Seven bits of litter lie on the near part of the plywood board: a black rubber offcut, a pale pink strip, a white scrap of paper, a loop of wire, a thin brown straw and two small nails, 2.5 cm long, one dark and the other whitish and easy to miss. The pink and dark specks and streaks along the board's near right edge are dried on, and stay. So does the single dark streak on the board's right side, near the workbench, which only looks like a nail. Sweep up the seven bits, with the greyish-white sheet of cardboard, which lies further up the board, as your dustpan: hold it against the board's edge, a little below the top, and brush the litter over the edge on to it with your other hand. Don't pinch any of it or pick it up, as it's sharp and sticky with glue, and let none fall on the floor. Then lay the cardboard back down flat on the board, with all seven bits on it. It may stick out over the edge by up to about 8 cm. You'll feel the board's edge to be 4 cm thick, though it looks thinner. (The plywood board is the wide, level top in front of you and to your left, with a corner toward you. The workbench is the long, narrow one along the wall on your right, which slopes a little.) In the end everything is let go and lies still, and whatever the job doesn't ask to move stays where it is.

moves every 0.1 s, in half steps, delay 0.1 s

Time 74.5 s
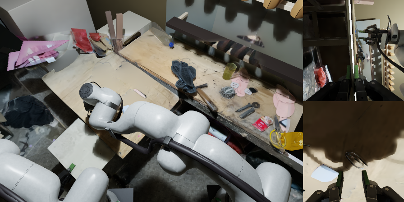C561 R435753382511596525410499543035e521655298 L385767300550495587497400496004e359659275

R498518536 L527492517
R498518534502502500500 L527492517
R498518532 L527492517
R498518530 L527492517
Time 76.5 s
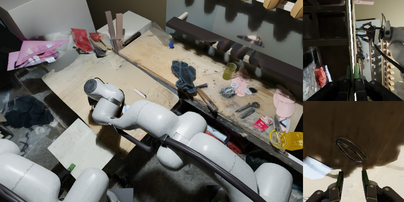C561 R436757391511596527410498544035e522665303 L385767300550495587497400496004e359659275

R504498496 L527492517
R504500496 L527492517
R504500496 L527492517
R506500498 L527492517
R506500498 L527492517
R506500498 L527492517
R506498498 L527492517
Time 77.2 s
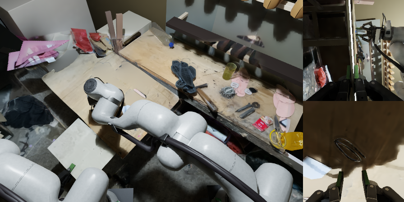C561 R436757391511596527410498544035e522665303 L385767300550495587497400496004e359659275

R504498498 L527492517
R502496498 L527492517
L527492517
L527492517
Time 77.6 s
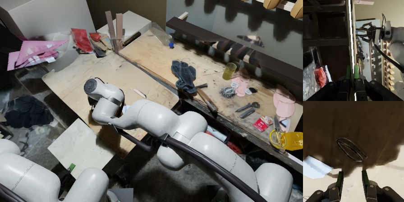C561 R437757391511596526410499544035e522664303 L385767300550495587497400496004e359659275

L527492517
L527492517
R496502502 L527492517
R496502502 L527492517
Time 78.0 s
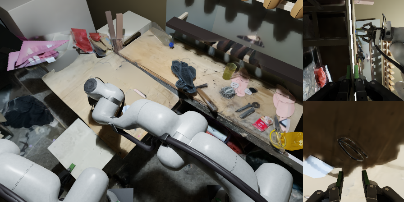C561 R437757391511596526410499544035e522663302 L385767300550495587497400496004e359659275

R508510500500502500500 L527492517
R520522497500504498500 L527492517
R520532499 L527492517
R516532501 L527492517
R510528503 L527492517
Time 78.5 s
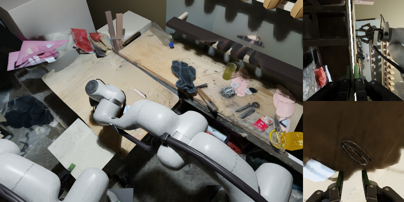C561 R439761390512596525410500544035e522663302 L385767300550495587497400496004e359659275

R504526504502506502500 L527492517
R500522498502506502500 L527492517
R498518492502506500500 L527492517
R495518482502506500500 L527492517
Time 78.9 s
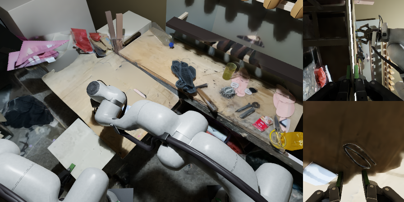C561 R439762389512596525410500544035e522663302 L385767300550495587497400496004e359659275

R493518474502508500500 L527492517
R488518461502506500500 L527492517
R485518449500506498500 L527492517
R485518443500506498500 L527492517
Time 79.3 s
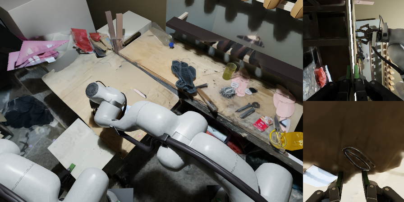C561 R438762387513596526410500545035e521662301 L385767300550495587497400496004e359659275

R485514441498506498500 L527492517
R487516443498506498500 L527492517
R487518445498506500500 L527492517
R487516445498506500500 L527492517
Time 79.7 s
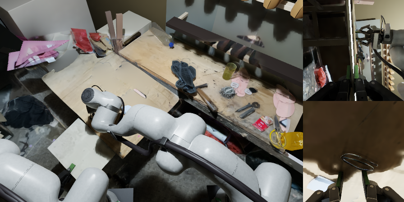C561 R435762380513596526410500545035e520660298 L385767300550495587497400496004e359659275

R485514445498506500500 L527492517
R483516445 L527492517
R483520445498506500500e487498479 L527492517
R479520439500506500500 L527492517
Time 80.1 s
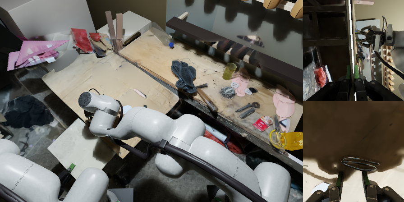C561 R432762375513596526411500545035e519658296 L385767300550495587497400496004e359659275

R479522439 L527492517
R481526443498506500500 L527492517
R483520445498506500500 L527492517
R481524441496508500500e487506479 L527492517
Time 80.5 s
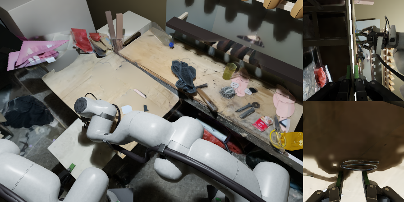C561 R430762369513595527410500544035e517657293 L385767300550495587497400496004e359659275

R474526431496508500500 L527492517
R476530433494506500500 L527492517
R481532439492508502500 L527492517
R485534443490508503500 L527492517
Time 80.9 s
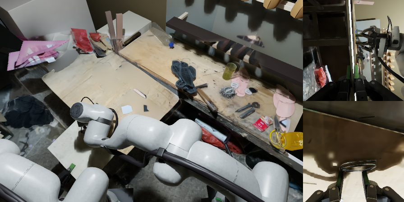C561 R425762362513596527410500544035e516657291 L385767300550495587497400496004e359659275

R485538441488508503500 L527492517
R483542437488508503500 L527492517
R480538429486508503500e491514488 L527492517
R476538421486510505500 L527492517
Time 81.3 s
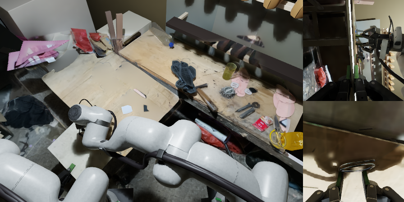C561 R422762357511596525410499543035e516657290 L385767300550495587497400496004e359659275

R476536421486510503500 L527492517
R478534425486510503500 L527492517
R480538429486508503500 L527492517
R482540433486508503500 L527492517
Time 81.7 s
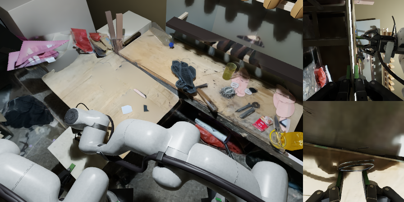C561 R419762350509597522410499543035e515656288 L385767300550495587497400496004e359659275

R485544435486508501500 L527492517
R482542433486508501500 L527492517
R482542433486508501500 L527492517
R480546433486510501500 L527492517
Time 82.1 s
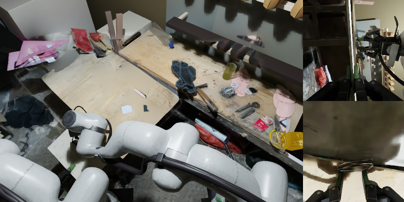C561 R416762345508598519410499543035e515656287 L385767300550495587497400496004e359659275

R480544433486510501500 L527492517
R478542433486510501500 L527492517
R474546427484510503500e485538489 L527492517
R474522429486510503500 L527492517
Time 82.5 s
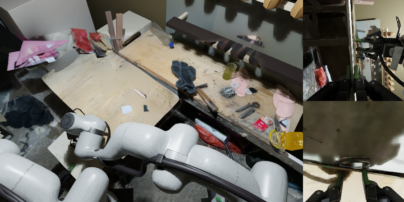C561 R414762340507598516410499543035e514656286 L385767300550495587497400496004e359659275

R483498449490508501500 L527492517
R493470474494508498500 L527492517
R497446490496508498500 L527492517
R500450496496510498500 L527492517
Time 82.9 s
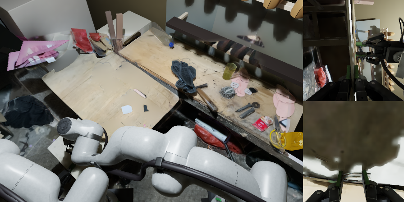C561 R411761334506599514410499543035e514656284 L385767300550495587497400496004e359659275

R502468496496508498500 L527492517
R504490494494508498500 L527492517
R506508494494508496500 L527492517
R500500500500500500500 L527492517
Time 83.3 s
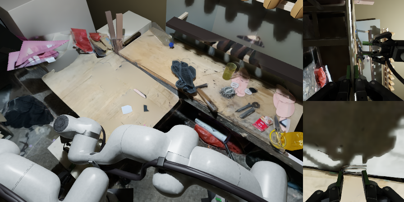C561 R411756334506599514410499544035e514653284 L385767300550495587497400496004e359659275

R500500500 L527492517
L527492517
L527492517
L527492517
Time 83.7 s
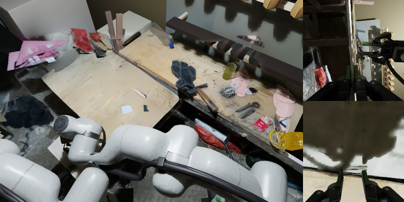C561 R411756334505599514410499544035e514653284 L385767300550495587497400496004e359659275

L527492517
L527492517
L527492517
L527492517
L527492517
L527492517
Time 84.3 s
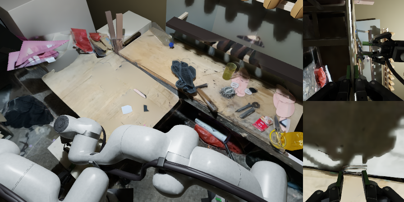C561 R411756334505599515410498544035e514653284 L385767300550495587497400496004e359659275

L527492517
L527492517
L527492517
L527492517
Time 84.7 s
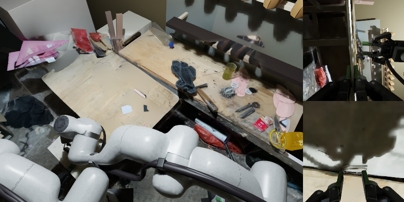C561 R411756334505599514410498544035e514653284 L385767300550495587497400496004e359659275

L527492517
R521488509500504498493 L527492517
R541478520500508498493 L527492517
R566474531502514498495 L527492517
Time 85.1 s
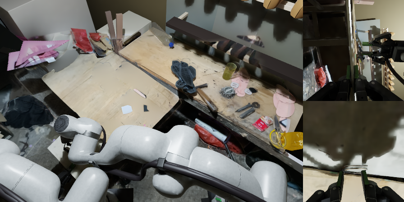C561 R413756335506599515410499545027e515651284 L385767300550495587497400496004e359659275

R584474536502522496500 L527492517
R590478531502526496500 L527492517
R596488529502530496500 L527492517
R596496527504532496500 L527492517
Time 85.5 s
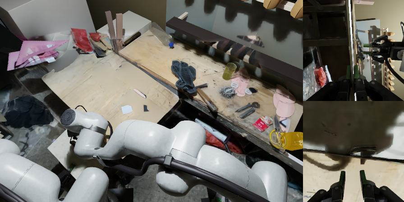C561 R424752342510598516415500552027e518643284 L385767300550495587497400496004e359659275

R593502525504530496500 L527492517
R591502525504532496500 L527492517
R592500527504532498500 L527492517
R585498525504532498500 L527492517
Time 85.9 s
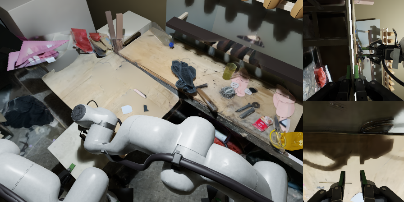C561 R438753348515598516423501564027e522637285 L385767300550495587497400496004e359659275

R583504526504530498500 L527492517
R575506522502526498500 L527492517
R565508519502522500500 L527492517
R553508513502520500500 L527492517
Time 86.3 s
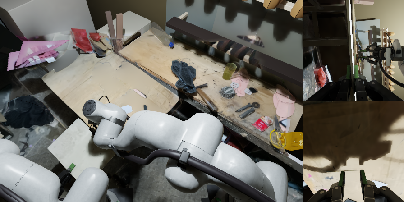C561 R450754353519597515431502573027e525632285 L385767300550495587497400496004e359659275

R534504506502516500500 L527492517
R526508503502512500500 L527492517
R518510503502510502500 L527492517
R516514503502508502500 L527492517
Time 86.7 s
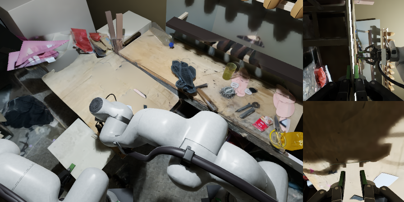C561 R457755355520597515435502576027e527630286 L385767300550495587497400496004e359659275

R514514505502508502500 L527492517
R512510505502508500500 L527492517
R510506505502508500500 L527492517
R508504506502508502500 L527492517
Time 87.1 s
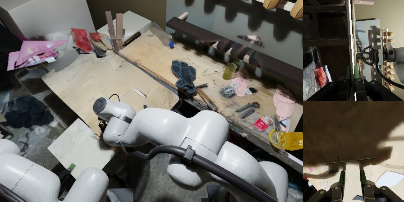C561 R460757356521597515437502578027e527630286 L385767300550495587497400496004e359659275

R504506504502506502500 L527492517
R500504500 L527492517
R498506498 L527492517
R494504498 L527492517
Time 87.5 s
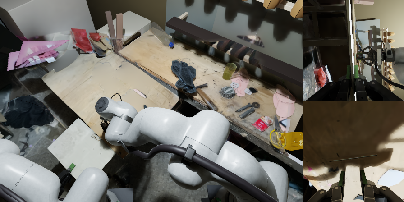C561 R461758357521597515438502578027e528630287 L385767300550495587497400496004e359659275

R492502498 L527492517
R500500500500500500500 L527492517
L527492517
L527492517
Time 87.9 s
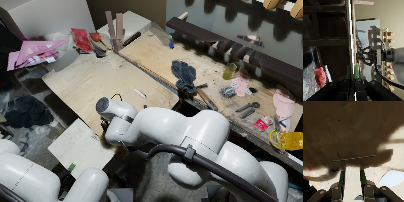C561 R462758357521597515438502578027e528630287 L385767300550495587497400496004e359659275

L527492517
R494498498 L527492517
R494500498 L527492517
R494500498 L527492517
R496500500 L527492517
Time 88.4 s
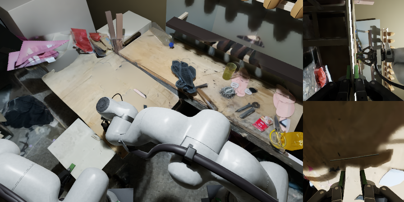C561 R462758357521597514438502578027e528630287 L385767300550495587497400496004e359659275

L527492517
L527492517
L527492517
L527492517
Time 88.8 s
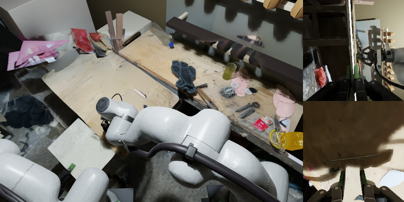C561 R462758357521597514437502578027e528630287 L385767300550495587497400496004e359659275

L527492517
L527492517
L527492517
L527492517
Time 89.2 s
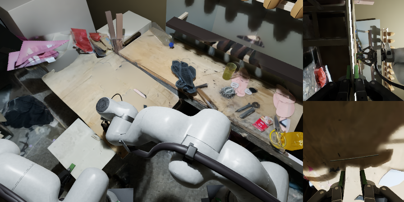C561 R462758357521597515438502578027e528630287 L385767300550495587497400496004e359659275

R494508500 L527492517
R492516502502502500500 L525492517
R490526503 L527492517
R488534505504504502500 L527492517
R486540503 L527492517
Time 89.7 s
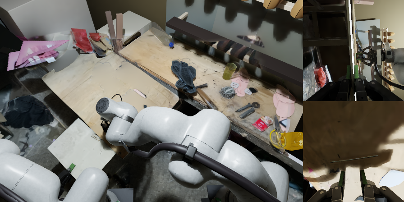C561 R461759356521597515439501579027e528630287 L385767300550495587497400496004e359659275

R484540503 L527492517
R480532497 L527492517
R476524495502502498500 L527492517
R471526490 L525492517
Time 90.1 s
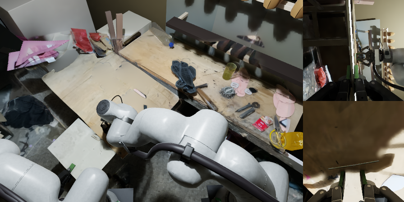C561 R460762356520597516440500580027e527632288 L385767300550495587497400496004e359659275

R467526484 L525492517
R463528478 L527492517
R460532472 L527492517
R458536468 L525492517
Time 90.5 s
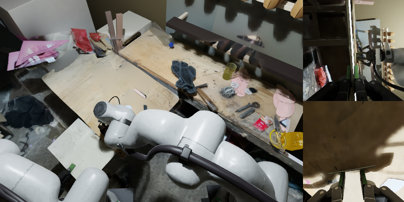C561 R456761354519597517440498580028e526633287 L385767300550495587497400496004e359659275

R456534464 L525492517
R450534459e465544488 L525492517
R443536453 L525492517
R446538457498502496500 L525492517
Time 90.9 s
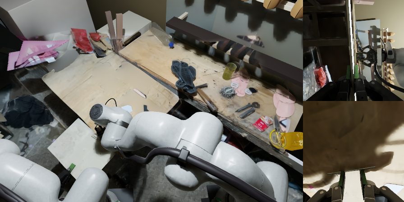C561 R452761351519597517440498580028e525634286 L385767300550495587497400496004e359659275

R444540455496502498500e463550488 L527492517
R435542449494502500500 L527492517
R441542451494502500500 L525492517
R450542455492502502500 L525492517
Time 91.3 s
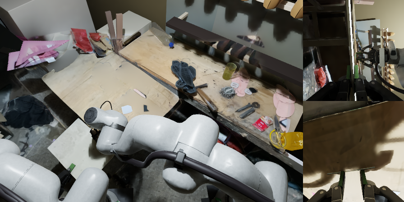C561 R445761347517597517439497580028e523636285 L385767300550495587497400496004e359659275

R454544456490502503500 L525492517
R454544454490504505500 L525492517
R449542451488504505500 L525492517
R449542449488502505500 L527492517
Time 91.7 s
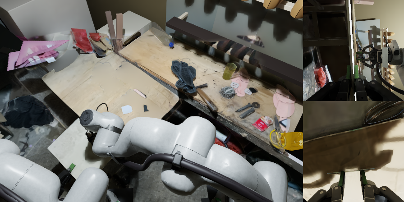C561 R440761343515598515440497580028e521638284 L385767300550495587497400496004e359659275

R449542449488502505500 L525492517
R451540451488502505500 L525492517
R451536451488502505500 L527492517
R451538451488502505500 L525492517
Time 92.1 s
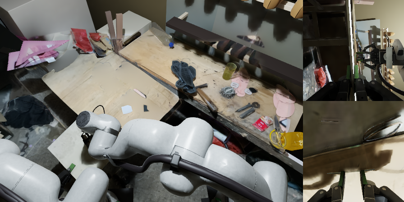C561 R435761340512598513440497580028e520639284 L385767300550495587497400496004e359659275

R453538450488502505500 L525492517
R453538452490502505500 L525492517
R455538452490502503500 L527492517
R455538452490502503500 L527492517
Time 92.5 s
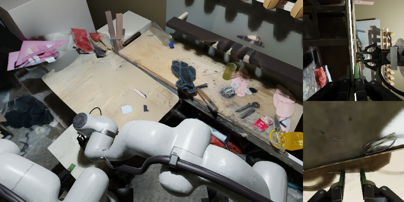C561 R429761335509599510440497580028e519641284 L385767300550495587497400496004e359659275

R453538452490502505500 L525492517
R455540452488502505500 L525492517
R455538452488502505500 L527492517
R464508462490502503500 L525492517
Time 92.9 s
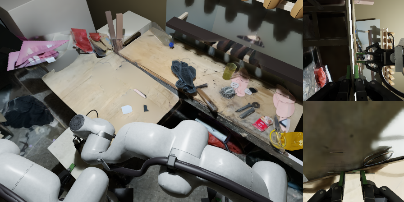C561 R424762331506600507440498580028e519642283 L385767300550495587497400496004e359659275

R472482471494502500500 L525492517
R475450475494502500500e499492488 L525492517
R477430475494500498500 L527492517
R489442481494500496500 L525492517
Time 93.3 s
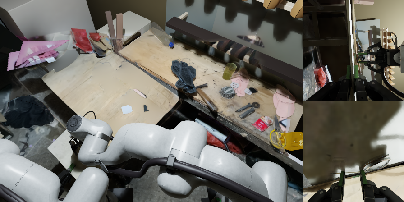C561 R420757329504600507440497580028e518642283 L385767300550495587497400496004e359659275

R499468484494500496500 L525492517
R503496484494500496500 L525492517
R507514484494500496500 L525492517
R500500500500500500500 L525492517
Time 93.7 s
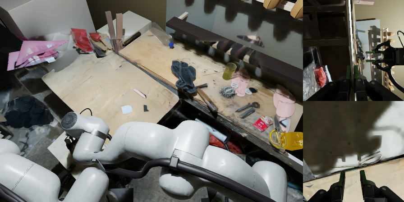C561 R419752329504600507441497580028e519640282 L385767300550495587497400496004e359659275

L525492517
L525492517
L525492517
L525492517
L525492517
